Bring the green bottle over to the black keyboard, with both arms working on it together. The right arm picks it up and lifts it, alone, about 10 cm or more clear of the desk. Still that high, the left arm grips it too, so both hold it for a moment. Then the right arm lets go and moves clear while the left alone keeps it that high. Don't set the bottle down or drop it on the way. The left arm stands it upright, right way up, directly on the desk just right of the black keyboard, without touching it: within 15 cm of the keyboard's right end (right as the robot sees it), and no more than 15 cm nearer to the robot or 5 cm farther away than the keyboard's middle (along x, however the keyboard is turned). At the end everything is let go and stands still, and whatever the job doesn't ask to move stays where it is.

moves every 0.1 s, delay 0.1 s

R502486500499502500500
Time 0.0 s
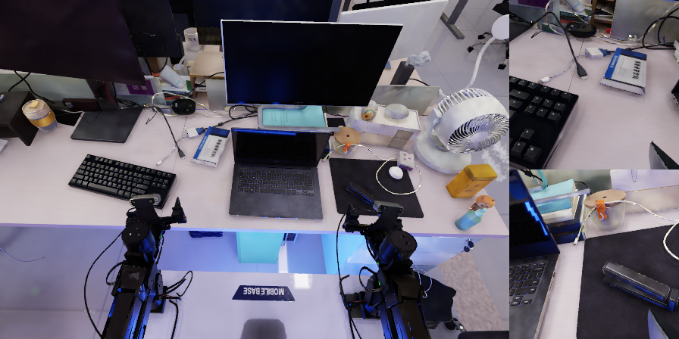C553 R583683355498522598598517498088 L433681356498521598599489505088

R503473500498504500500
R516454501496511500500
R529447500492517500500
R551463500489525499500
R566485500485529499500
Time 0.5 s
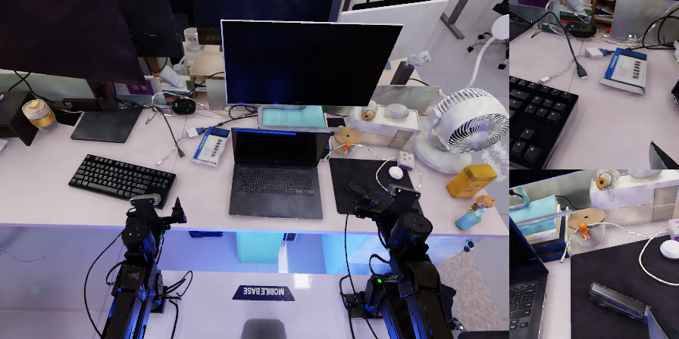C553 R591665355513528595597516482088 L433681356498521598599489505088

R572499499483530500500
R570497499485529499500
R565495499486526499500
R563495499487525498500
R546495499491519498500
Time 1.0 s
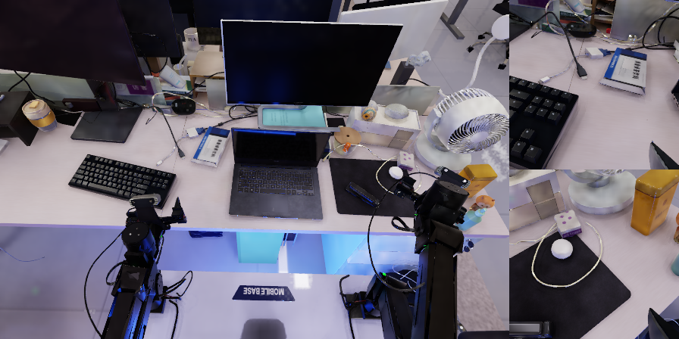C553 R625663355554551568576506435088 L433681356498521598599489505088

R531496498494513498500
R515495498497507499500
R506497498499503499500
R502498498
R502498499
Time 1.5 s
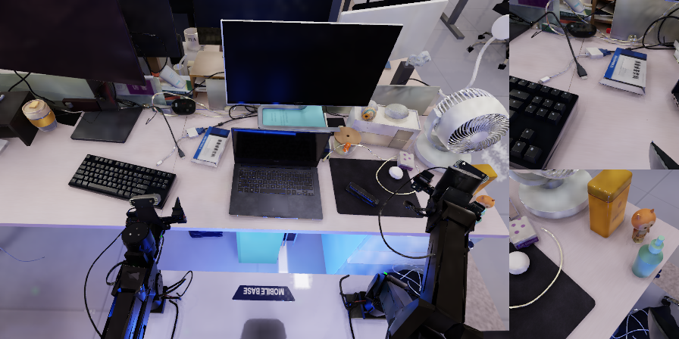C553 R635663355563555555566499425088 L433681356498521598599489505088

R501498500
hold
R501498499
R501498499
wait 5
R512500499497499503494
R523501498494498506495
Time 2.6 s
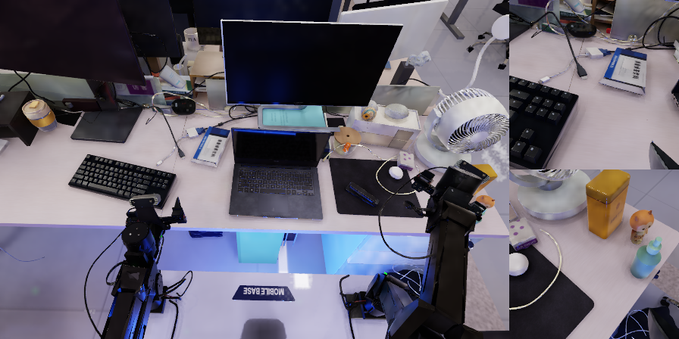C553 R637662355564555554565499424086 L433681356498521598599489505088

R537507497489495511488
R545513496486492514490
R548522495485491515485
R545528495486490515490
R540531495487491514488
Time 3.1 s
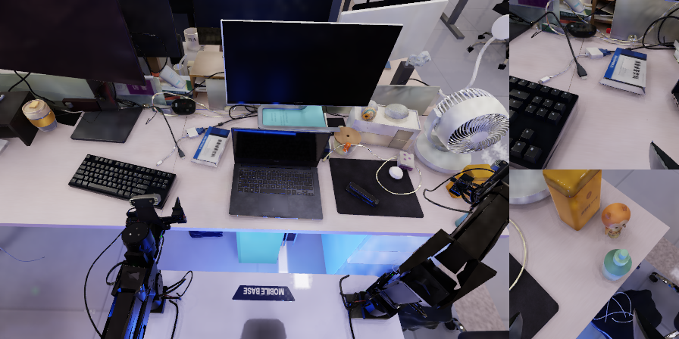C553 R659666351550575544568498427067 L433681356498521598599489505088

R536529496488492513492
R524522498492493510493
R514516499495495508500
R503507500498496505500
R497503501499497503500
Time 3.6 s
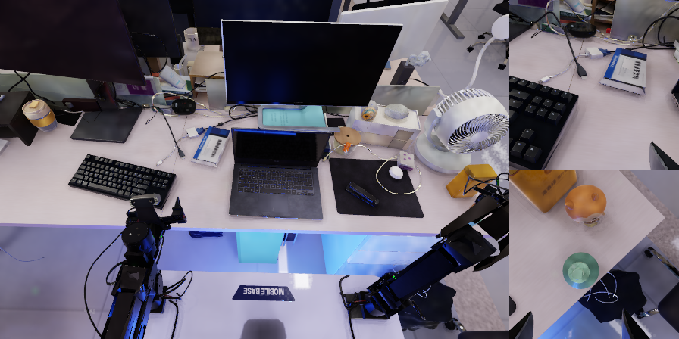C553 R674676349534587535574498432054 L433681356498521598599489505088

R495501501
R496502501
R496503501
R496503501
R497502501
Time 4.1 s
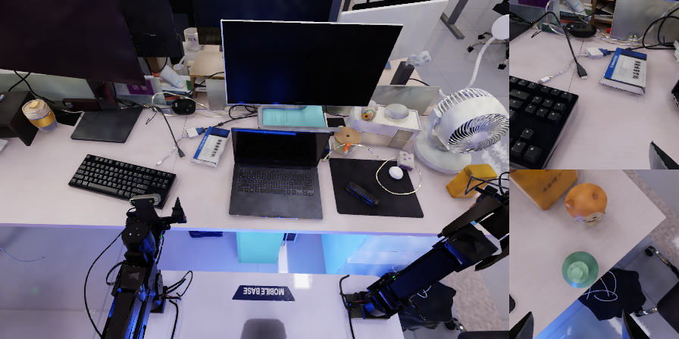C553 R674676349533588535575499434054 L433681356498521598599489505088

R498502501
hold
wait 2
R502508503
R505515506
R510526511
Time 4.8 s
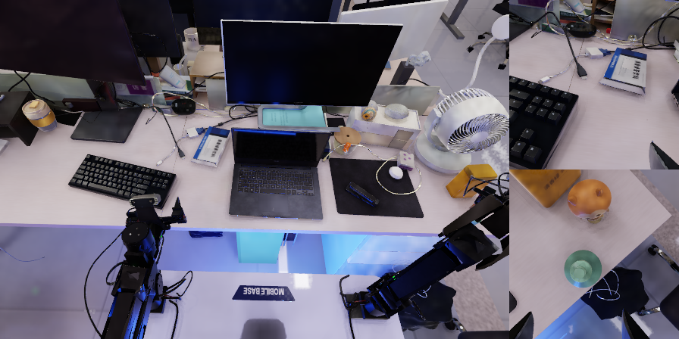C553 R674679349531588535575500434054 L433681356498521598599489505088

R513532516
R513528514
R512521511
R509511507501502497500
R506506504
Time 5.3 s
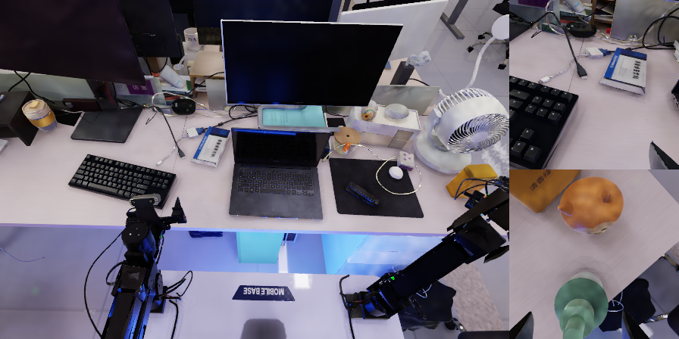C553 R678692355530588536576500435054 L433681356498521598599489505088

R504502502500501499460
R503500501500501499460
R502499500500501499461
R503498500500501499479
R503498500500501499480
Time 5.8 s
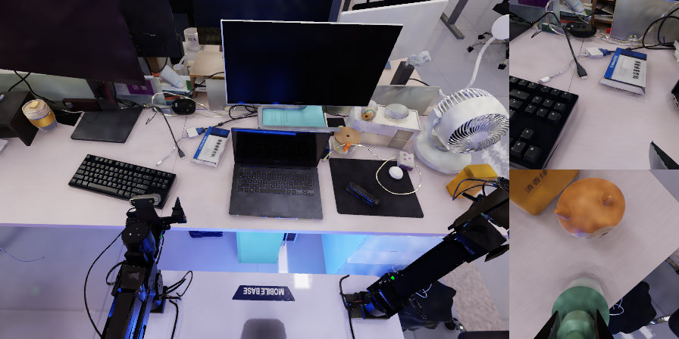C553 R679694355531588536576500435021 L433681356498521598599489505088

R502498500500501499480
R502498500
R502498500
R502498501
R501499501
hold
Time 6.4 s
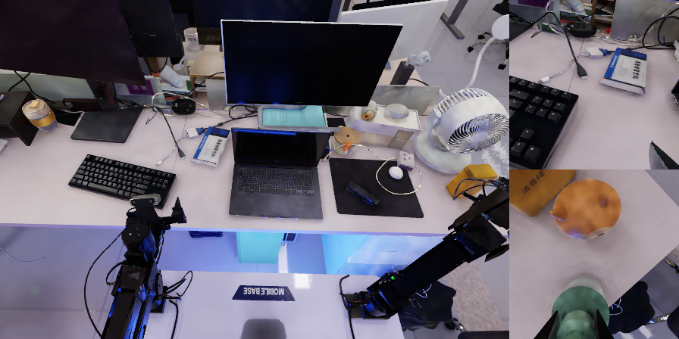C553 R679693355532588535575499434021 L433681356498521598599489505088

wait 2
R500486500
R500472500
R499450500500492500490
R496435499500483501490
R485433499500474501490
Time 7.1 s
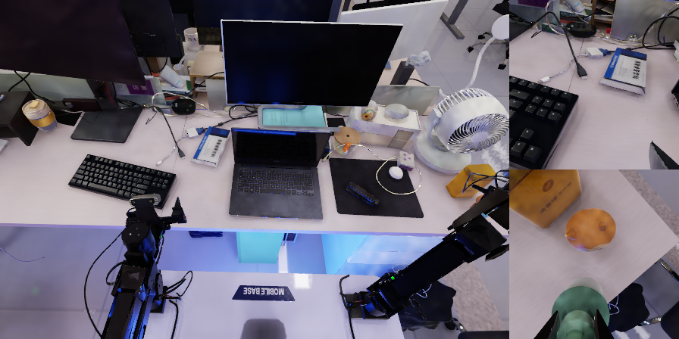C553 R681679356531587538579499438021 L433681356498521598599489505088

R474442498499468502490
R449464500497465504490
R430479503498464504490
R420492505499467504490
R421496506501470502490
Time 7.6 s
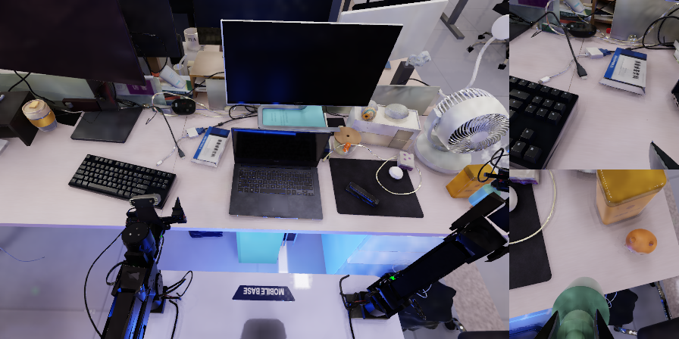C553 R663657357509588547598500481021 L433681356498521598599489505088

R423500505501472501490
R423501505501472501490
R423502504501473501490
R424502504501473502490
R425502504500474502490 L511498502500506501500
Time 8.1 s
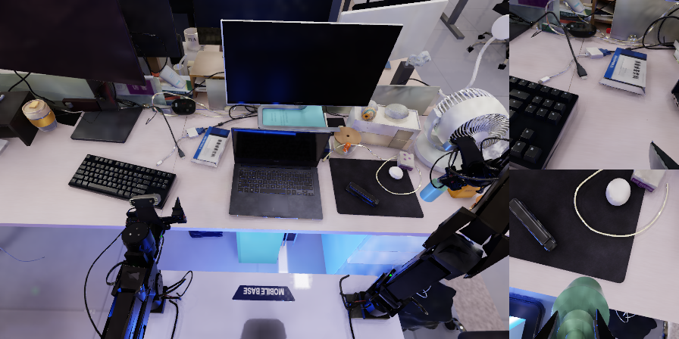C553 R628657360488588546596499526021 L433681356498521598599489505088

R424502503500474503490 L522495504500513502500
R424502502500474502490 L539488507501523503500
R425503502499475502490 L550481510502530504500
R427503502499475502490 L556477511503534504500
R429503502499476501490 L557476510504535504500
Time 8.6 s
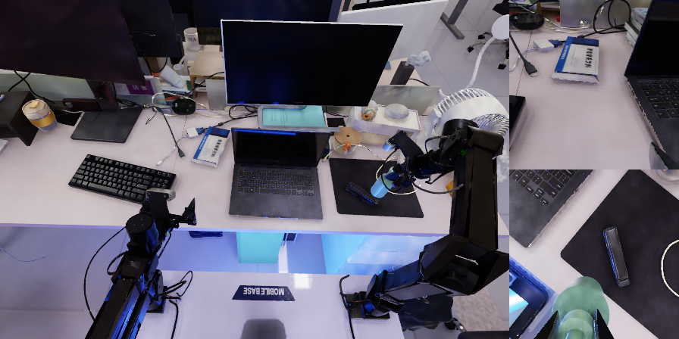C553 R592657362469587537575499566021 L448680359527526593596491475088

R429503502499476501490 L558477510505535504500
R429504502499477501490 L558478509505535504500
R430504503499477501490 L557478509505535504500
R430503504499477501490 L556479508504535504500
R430503504499476500490 L556481507503535504500
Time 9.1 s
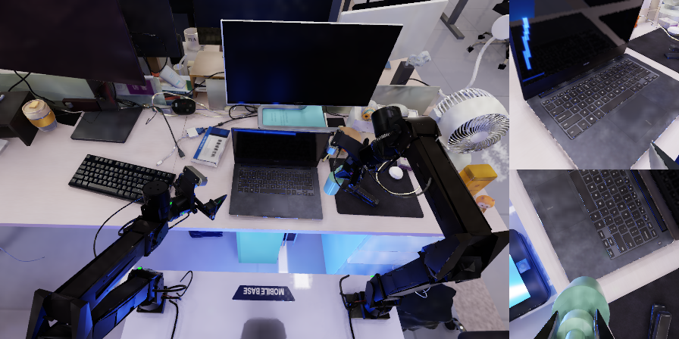C553 R557658365456587521542500591021 L475672365571529564568496427088

R430503503499476500490 L556484505502535504500
R435503502499477500490 L551487503502533504500
R440503500499478500490 L547489502501531504500
R457503498498484500490 L534492500501523503500
R472502496498488500490 L523495498500516502500
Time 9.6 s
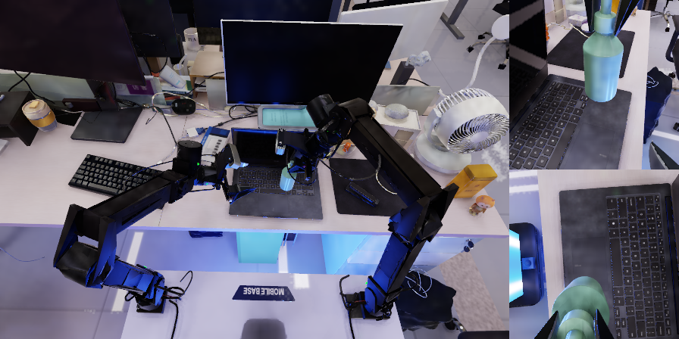C553 R526660369452588504506499600021 L500665370592533522523500403088

R488500495498494500490 L511497497500509500500
R497500495498497501490 L504498497500504500500
R499500495 L501498497
R500500495 L501497498
R500500495 L501497498
